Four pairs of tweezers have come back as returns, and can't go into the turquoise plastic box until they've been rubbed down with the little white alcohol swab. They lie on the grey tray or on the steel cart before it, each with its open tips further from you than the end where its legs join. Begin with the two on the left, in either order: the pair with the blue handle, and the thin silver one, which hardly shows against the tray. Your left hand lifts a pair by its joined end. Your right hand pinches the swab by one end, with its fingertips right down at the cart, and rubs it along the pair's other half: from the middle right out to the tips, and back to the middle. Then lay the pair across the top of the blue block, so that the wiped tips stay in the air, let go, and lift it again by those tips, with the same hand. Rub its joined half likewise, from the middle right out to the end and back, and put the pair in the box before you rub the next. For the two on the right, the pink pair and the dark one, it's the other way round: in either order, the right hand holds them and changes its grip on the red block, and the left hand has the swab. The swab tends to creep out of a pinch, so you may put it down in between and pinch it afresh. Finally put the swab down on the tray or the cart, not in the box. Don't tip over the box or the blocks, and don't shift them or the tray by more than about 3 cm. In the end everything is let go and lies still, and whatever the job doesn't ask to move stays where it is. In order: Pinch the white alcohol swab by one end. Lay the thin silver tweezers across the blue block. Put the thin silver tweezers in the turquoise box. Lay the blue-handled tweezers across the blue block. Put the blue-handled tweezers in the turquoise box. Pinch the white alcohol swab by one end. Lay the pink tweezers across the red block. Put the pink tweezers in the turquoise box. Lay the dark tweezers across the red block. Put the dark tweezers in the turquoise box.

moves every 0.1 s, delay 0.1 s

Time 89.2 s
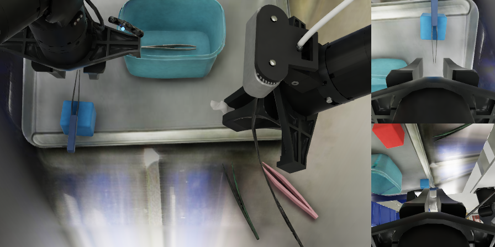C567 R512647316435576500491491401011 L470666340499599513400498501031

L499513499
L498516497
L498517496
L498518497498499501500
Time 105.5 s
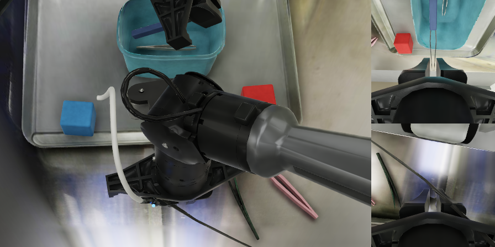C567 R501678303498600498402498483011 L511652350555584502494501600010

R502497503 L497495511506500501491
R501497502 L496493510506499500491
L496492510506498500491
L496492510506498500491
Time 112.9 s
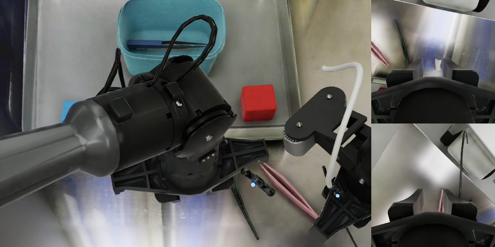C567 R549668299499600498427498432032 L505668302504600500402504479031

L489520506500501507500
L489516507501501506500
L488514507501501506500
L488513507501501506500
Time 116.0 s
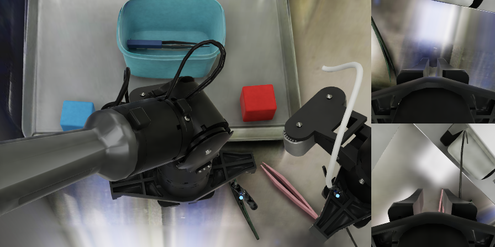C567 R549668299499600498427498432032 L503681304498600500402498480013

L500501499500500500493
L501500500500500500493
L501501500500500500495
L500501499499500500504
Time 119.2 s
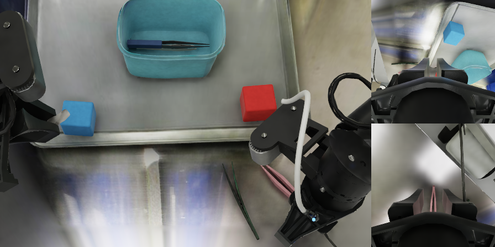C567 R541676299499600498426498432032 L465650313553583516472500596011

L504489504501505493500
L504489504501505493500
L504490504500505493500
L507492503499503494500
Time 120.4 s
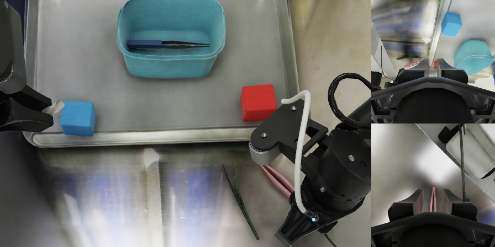C567 R541676299499600498426498432032 L465646314560579513480498598011

hold
hold
R500504500 L500500500500500500490
R500509500
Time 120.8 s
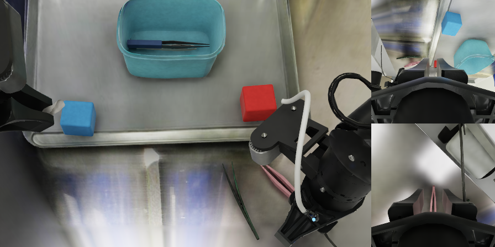C567 R541676299499600498426498432032 L465646314560579513480498598011

R500512500
R500515499
R500515499
R500514500
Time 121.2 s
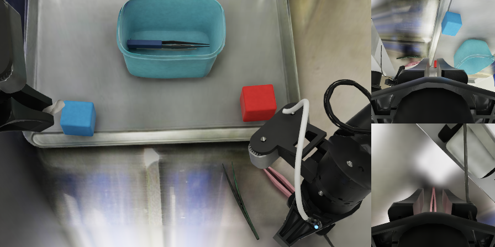C567 R541679299498600499427498432032 L465646314560579513480498598011

R500510500
R500506499
R501504499
R501504499
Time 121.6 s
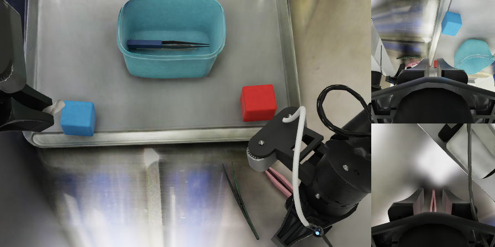C567 R541681299498600499427498432032 L465646314560579513480498598011

R501503499499501499468
R501503499499501499468
R501502499499501499483
R501502499499500499495
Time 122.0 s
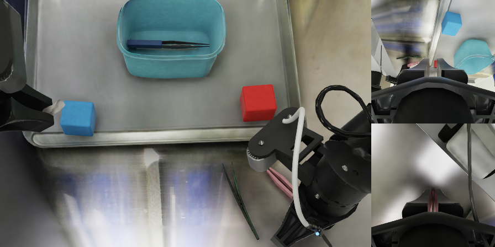C567 R541681299498600499426498433006 L465646314560579513480498598011

R500502499499500500495
R501502499500500500495
R497490500499501501495
R494478501498502503495
R484469504495506509495
R474463505493509515495
R468465506491511519495
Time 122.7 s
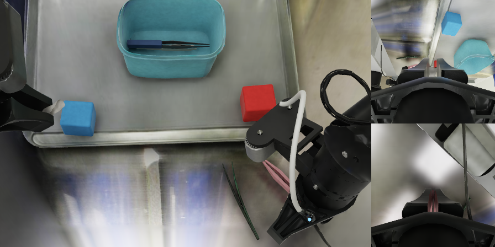C567 R538677300495600496424494435006 L465646314560579513480498598011

R466469506491512520495
R465472506491512521495
R465473506490512521495
R464473506490512521495
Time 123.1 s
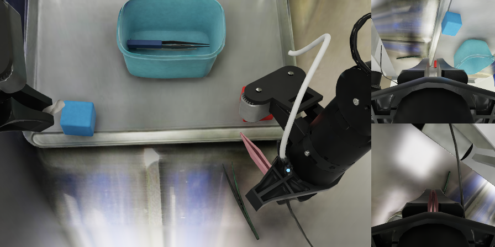C567 R529669302475596489419473448006 L465646314560579513480498598011

R463471506490512522495
R462470507490513523495
R461469507490513523495
R461468507491512523495 L513499499497503499490
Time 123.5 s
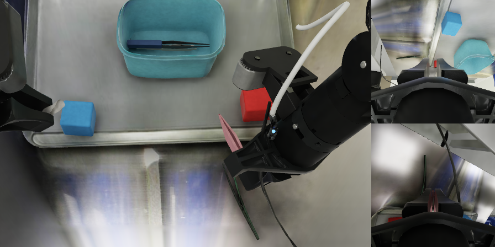C567 R519665304456588484419453464006 L465646314560579513480498598011

R460466507491512524495 L526498498494505498490
R464467507492511522495 L538497497491507496490
R468468508494510520495 L543496495489508496490
R472469508495509518495 L543495494489508496490
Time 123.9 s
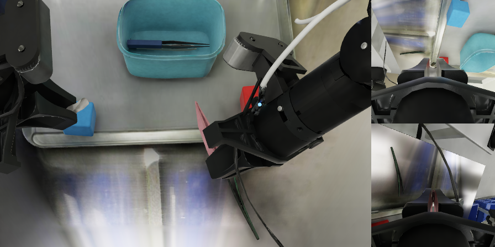C567 R510661305440578481425438478006 L471646314562579507485503599011

R479472507498507515495 L530496494493506497490
R483474507499505513495 L526499495494505498490
R485476506500504511495 L524501496495504498490
R486477505500504511495 L524501496495504498490
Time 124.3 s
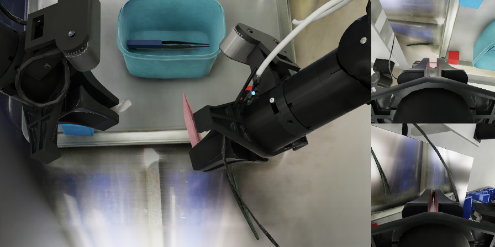C567 R505658307432571482430430487006 L482646314564577495492513599011

R487476504500504511495 L521500495496503498490
R488477503500503510495 L518499495497503498490
R490478502500502509495 L512497495498502498490
R491480502500502508495 L509498496
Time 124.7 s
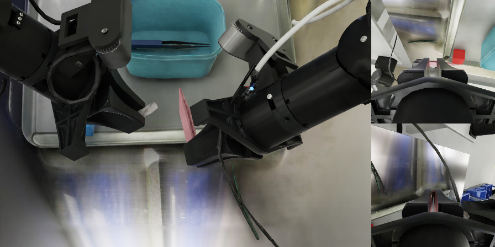C567 R503657308429569484432427490006 L489648314565575488496518598011

R491480502500501508495 L508499496
R491480501501501508495 L509500497
R492479501501501508495 L509500498
R493481501501501507495 L509500500
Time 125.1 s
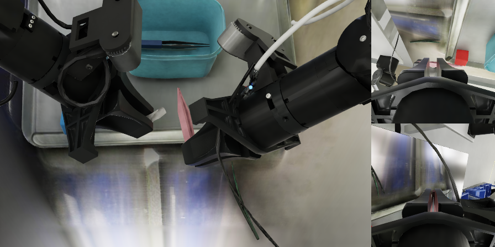C567 R502656308428567484433426491006 L492650313565575486497521598011

R495485501501500505495 L508498500
R497490499500500503495 L506496500
R499494498 L504495500
R500497498 L502494500
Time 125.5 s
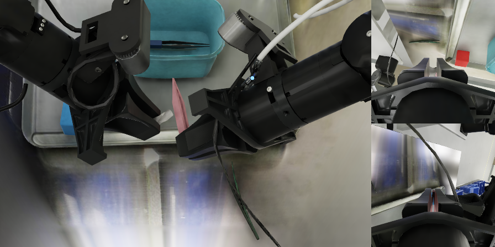C567 R501652308425564485437423490006 L493651313565575486497521598011

L502494499
L502494499
L502494499
L501495499
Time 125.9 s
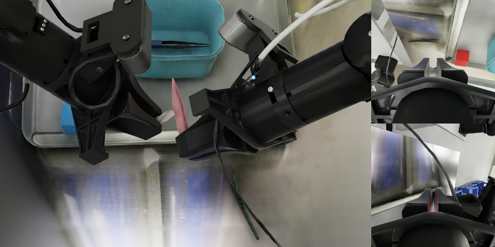C567 R501652308424564485437423490006 L494651314565575486497521598011

L500496499
L500497500
hold
hold
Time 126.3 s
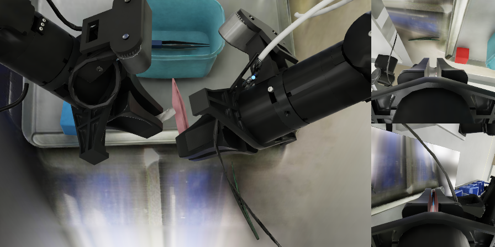C567 R501652308424564485437423491006 L494650313565575487497519598011

hold
L502504499500500500504
L505508499
L507511498
L507514498
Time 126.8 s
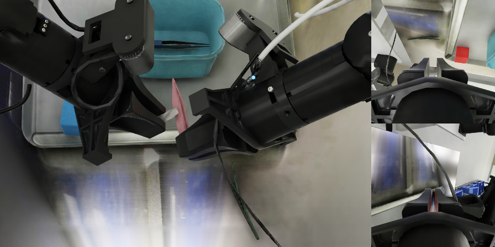C567 R501652308424564485437423491006 L495650314566574488497519598011

L505515499
L504514500
L502511500
L501510499
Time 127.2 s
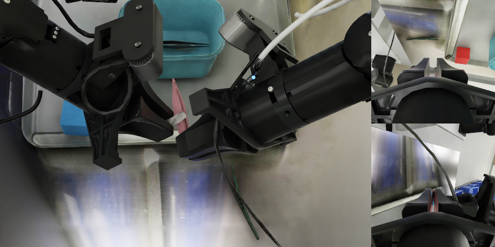C567 R501652308424564485437423491006 L497652313566574489497518598011

L500510504
L498510509
L497510513
L495510516
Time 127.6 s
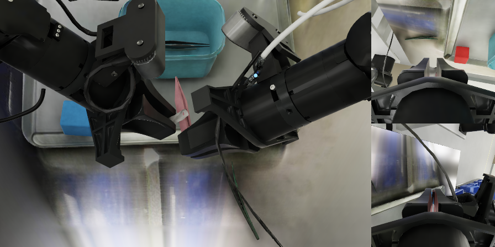C567 R502652309424564486436423492006 L497652314567574488497518598011

R498500498 L494510518
R498500498 L493510518
R498500498 L494509513
R498500497 L494510512
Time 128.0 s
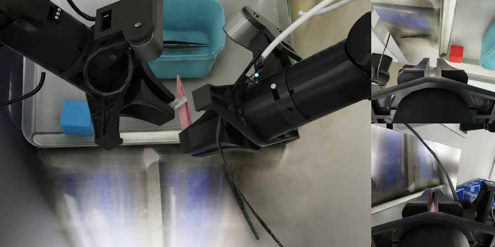C567 R502652309425564486436423492006 L497653319567573488497519598011

R498499497 L494509512
R499499498 L494509511
L495508507
L495508506
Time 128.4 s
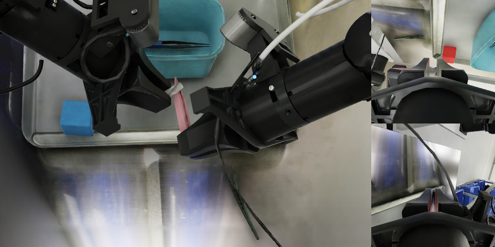C567 R501652309425564486436423491006 L496653323567573489496518598011

L495508506
L495508508
L495507505
L496507502
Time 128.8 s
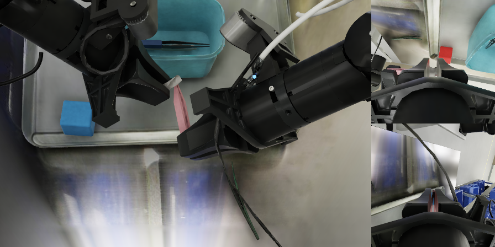C567 R501652308425564485437423491006 L496654325567573489496518598011

L496506500
L496505499
L500500500500500500500
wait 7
L500501494499501501500
L501501489
L501500484498501501500
L501500479
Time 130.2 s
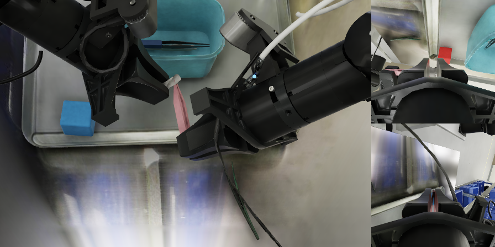C567 R501652308424564485437423491006 L495654325567574489496518598011

L502500477
R500501503 L503500476
R500501503 L504501481
R500501503 L504501483
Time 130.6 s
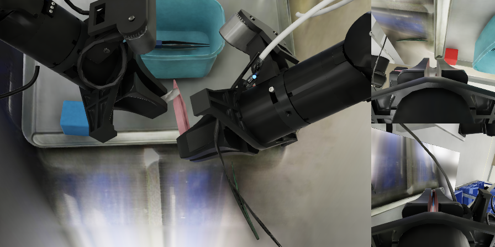C567 R501652308424564484437423491006 L495653320566574489496518598011

R500501503 L504501483
R500500502 L504501483
R500501502 L504501485
R500501502 L504502485
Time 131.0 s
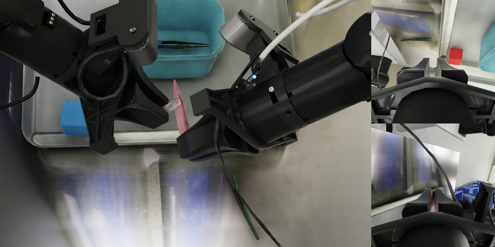C567 R501652308424564484437423491006 L495653318566574489496518598011

L503501486
L503501487
L503501489
L502501493
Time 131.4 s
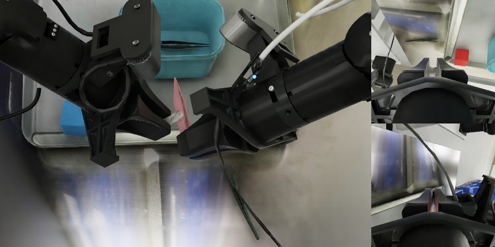C567 R501652308424564485437423491006 L496653314566574488497519598011

L502501495
L502501496
L502501497
L500500500
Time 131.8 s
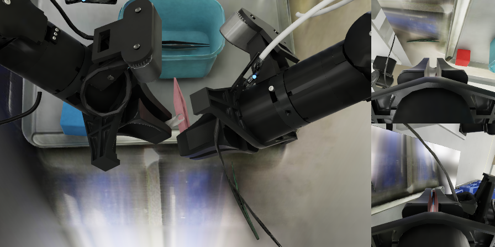C567 R501652308424564485437423491006 L496653313566574488497519598011

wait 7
L491494501
L482487502501500500500
R504502502500500497495 L470484501
R508504505501500493495 L460484501
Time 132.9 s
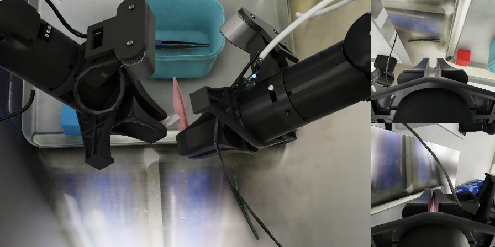C567 R501652308424563485437423491006 L495652313566574487497520598011

R508504505502501492495 L464489499
R514508507503501486495 L470494498502501501500
R519510511503502482495 L475496498
R523511515505503478495 L483499497
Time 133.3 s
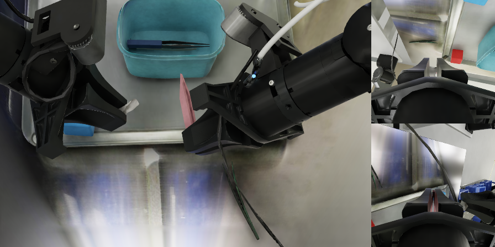C567 R503653310430570487430429491006 L484647314567574489495518598011

R526512516505504476495 L490501497
R527514516505503475495 L494502497
R527515517505503475495 L496502497
R528515519506504475495 L496502497
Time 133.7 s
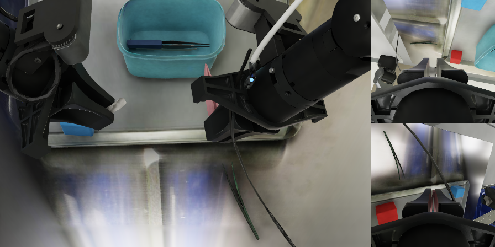C567 R510655315448585492415447491006 L481646314567574490495518598011

R528514520507504475495 L497502497
R529514521507504475495 L497502498
R528514522507504475495 L498501499
R522510518507503481495
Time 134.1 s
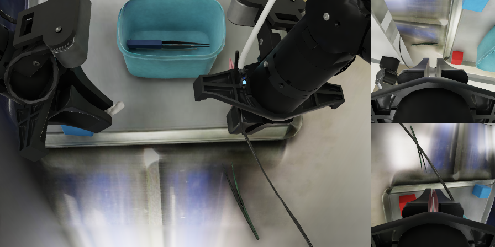C567 R518659319470595496405470492006 L480646313566574489496518598011

R520510517506502484495
R519510516506501486495
R518510516505501486495
R517509515505500486495
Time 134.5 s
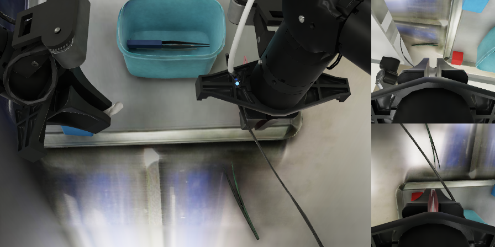C567 R522662321484599497402484494006 L480646313566574489496518598011

R514505514505500490495
R513505512505500492495
R512506512505499492495
R512508512504499492495
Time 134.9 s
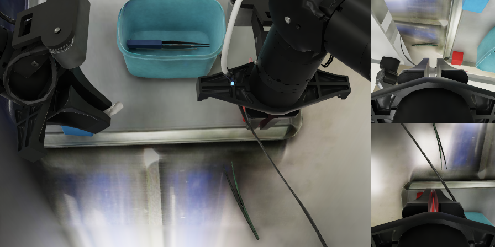C567 R523664322490599497401489495006 L480646313566574489496518598011

R512509512504499492495
R512506511504499493495
R511503511505499493495
R510501511505499494495
